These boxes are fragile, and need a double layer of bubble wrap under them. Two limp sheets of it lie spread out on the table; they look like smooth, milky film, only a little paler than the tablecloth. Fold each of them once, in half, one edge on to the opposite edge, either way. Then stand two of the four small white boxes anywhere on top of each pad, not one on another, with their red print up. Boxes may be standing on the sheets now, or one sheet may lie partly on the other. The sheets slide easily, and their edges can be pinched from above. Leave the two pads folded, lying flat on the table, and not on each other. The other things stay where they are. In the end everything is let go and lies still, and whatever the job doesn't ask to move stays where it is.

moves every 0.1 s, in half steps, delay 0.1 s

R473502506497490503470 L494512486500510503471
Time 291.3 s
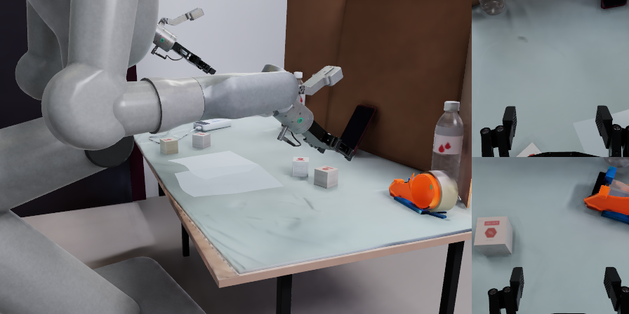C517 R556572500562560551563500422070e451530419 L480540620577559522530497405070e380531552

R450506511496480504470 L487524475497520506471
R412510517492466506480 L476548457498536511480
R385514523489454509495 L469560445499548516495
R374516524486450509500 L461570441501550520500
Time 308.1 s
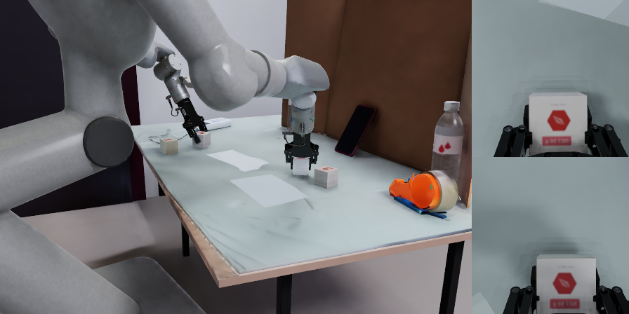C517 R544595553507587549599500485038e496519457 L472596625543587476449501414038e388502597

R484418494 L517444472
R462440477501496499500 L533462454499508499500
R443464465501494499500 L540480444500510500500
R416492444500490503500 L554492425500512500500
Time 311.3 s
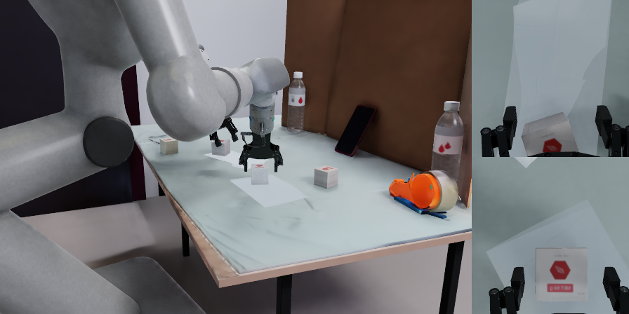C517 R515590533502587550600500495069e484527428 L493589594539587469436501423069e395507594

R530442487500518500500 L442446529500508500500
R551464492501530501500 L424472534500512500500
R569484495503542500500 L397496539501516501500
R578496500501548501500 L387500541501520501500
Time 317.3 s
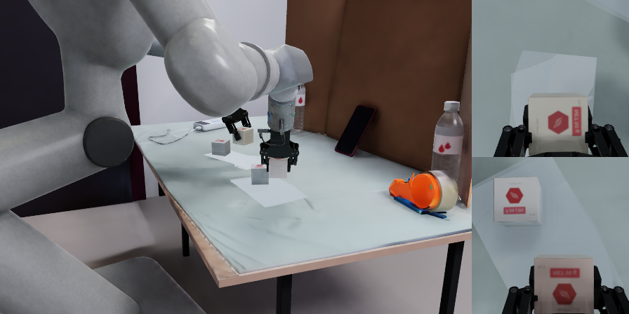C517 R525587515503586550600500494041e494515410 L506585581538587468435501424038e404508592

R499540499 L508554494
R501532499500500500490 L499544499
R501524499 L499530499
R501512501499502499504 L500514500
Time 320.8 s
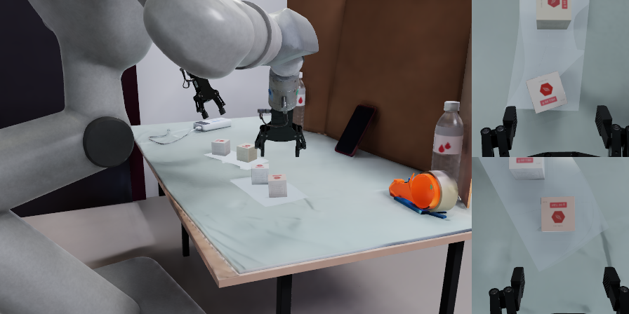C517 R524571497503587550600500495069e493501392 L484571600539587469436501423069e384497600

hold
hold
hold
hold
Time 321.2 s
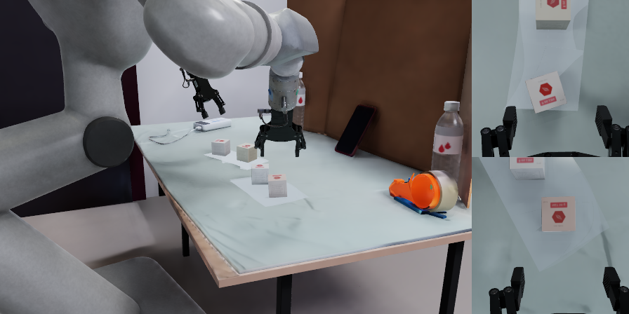C517 R524571497502587550600500495069e493501392 L483571600539587469436501423069e384496600

hold
hold
hold
hold
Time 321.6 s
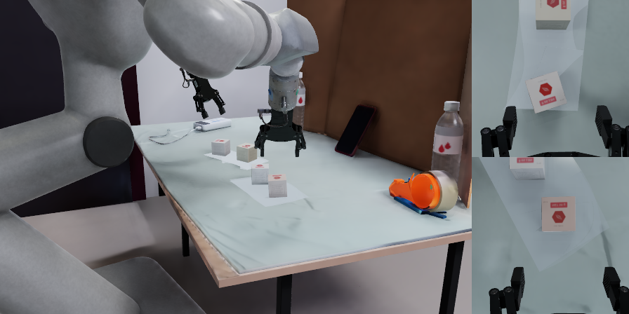C517 R524571497502587550600500495069e493501392 L483571600539587469436501423069e384496600

done
